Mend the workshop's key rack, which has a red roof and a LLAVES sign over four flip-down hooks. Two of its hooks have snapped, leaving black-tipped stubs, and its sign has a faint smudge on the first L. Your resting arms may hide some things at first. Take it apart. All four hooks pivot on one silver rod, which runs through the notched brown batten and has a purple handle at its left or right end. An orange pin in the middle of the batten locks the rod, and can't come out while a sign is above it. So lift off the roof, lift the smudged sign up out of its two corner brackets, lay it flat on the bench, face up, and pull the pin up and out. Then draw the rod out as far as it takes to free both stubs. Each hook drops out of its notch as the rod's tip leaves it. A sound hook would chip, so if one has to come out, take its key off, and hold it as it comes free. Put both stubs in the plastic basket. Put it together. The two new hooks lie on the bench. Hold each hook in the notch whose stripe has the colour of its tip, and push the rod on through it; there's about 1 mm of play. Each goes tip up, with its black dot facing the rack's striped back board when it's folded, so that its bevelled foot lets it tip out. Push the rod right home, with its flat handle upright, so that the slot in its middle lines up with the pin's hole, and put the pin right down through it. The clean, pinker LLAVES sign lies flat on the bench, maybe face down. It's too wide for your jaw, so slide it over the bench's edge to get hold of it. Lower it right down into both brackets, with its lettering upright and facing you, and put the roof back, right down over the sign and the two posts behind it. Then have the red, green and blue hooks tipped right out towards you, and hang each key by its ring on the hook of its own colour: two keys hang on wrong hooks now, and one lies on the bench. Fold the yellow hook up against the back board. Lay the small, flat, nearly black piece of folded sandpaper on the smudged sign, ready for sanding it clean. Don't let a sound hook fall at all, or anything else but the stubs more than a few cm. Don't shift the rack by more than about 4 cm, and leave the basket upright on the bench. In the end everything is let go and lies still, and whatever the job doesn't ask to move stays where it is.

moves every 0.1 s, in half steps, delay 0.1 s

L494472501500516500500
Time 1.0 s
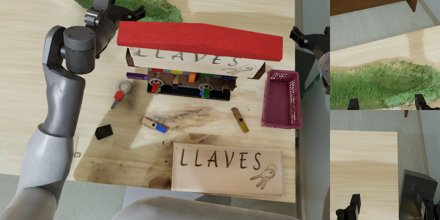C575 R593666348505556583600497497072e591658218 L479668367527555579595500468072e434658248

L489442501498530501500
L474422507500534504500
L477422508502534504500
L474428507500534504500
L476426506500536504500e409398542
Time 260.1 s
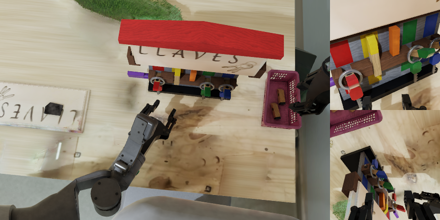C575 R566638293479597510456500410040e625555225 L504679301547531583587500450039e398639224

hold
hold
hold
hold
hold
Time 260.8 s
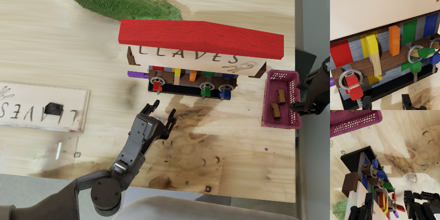C575 R566638293479597510456500410040e625555225 L504679301547531583587500450039e398639224

done
